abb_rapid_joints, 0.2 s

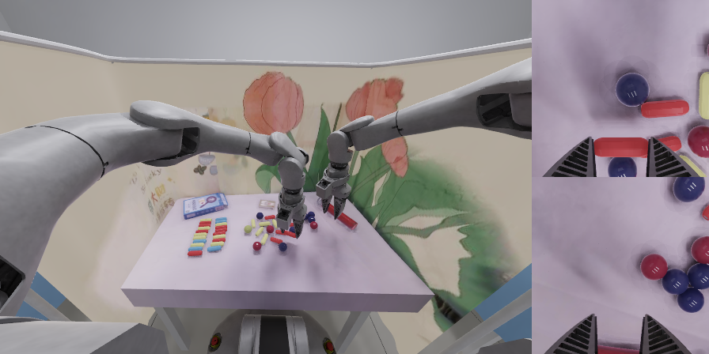R joints 47 -36 -137 -89 16 -3 62, 432 -243 104, 10 -12 -99, 78 63 0, 43. L joints -26 12 110 -81 21 -40 -57, 360 -65 59, 16 -7 -98, 41 91 0, 50. Base. Camera -122 25 579, 88 2 -48, 3 -100 1
T_ROB_R: MoveAbsJ [46.7,-36.1,-136.9,-88.9,16.3,-2.9,62.2], vmax, fine, tool0;
T_ROB_R: g_MoveTo 42.7;
T_ROB_L: MoveAbsJ [-26.0,12.0,110.0,-80.7,21.3,-40.0,-56.8], vmax, fine, tool0;
T_ROB_L: g_MoveTo 50.3;
Set_base [0.0,0.0,0.0];

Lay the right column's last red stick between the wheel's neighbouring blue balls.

T_ROB_L: MoveAbsJ [-24.3,11.5,110.7,-80.0,23.4,-39.2,-55.5], vmax, fine, tool0;
T_ROB_L: g_MoveTo 44.9;
Set_base [-0.1,0.1,0.0];
